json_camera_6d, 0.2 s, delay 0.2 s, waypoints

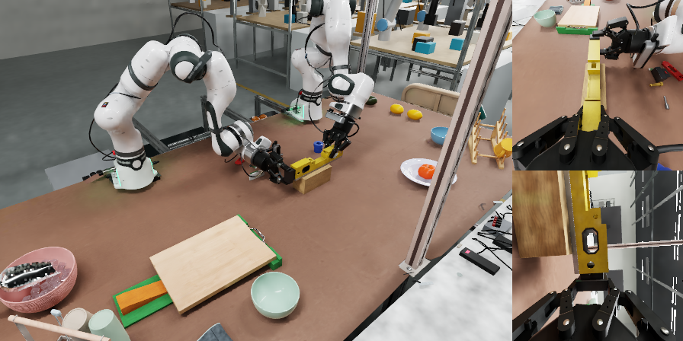R 124 22 1335, 65 43 -63, -3 -81 -59, 61. L 308 -71 1452, -44 89 16, -62 -42 66, 33. Camera 857, -1 -84 -55
{"right": {"position": [0.124, 0.022, 1.335], "rotation": [0.762, -0.399, 0.509, -0.031, -0.808, -0.588], "gripper": 0.061}, "left": {"position": [0.308, -0.071, 1.452], "rotation": [-0.655, -0.193, -0.731, -0.618, -0.420, 0.665], "gripper": 0.033}}

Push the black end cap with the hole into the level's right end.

{"right": {"position": [0.134, 0.016, 1.337], "rotation": [0.757, -0.400, 0.517, -0.015, -0.801, -0.598], "gripper": 0.022}, "left": {"position": [0.308, -0.072, 1.452], "rotation": [-0.656, -0.194, -0.730, -0.618, -0.418, 0.666], "gripper": 0.000}}
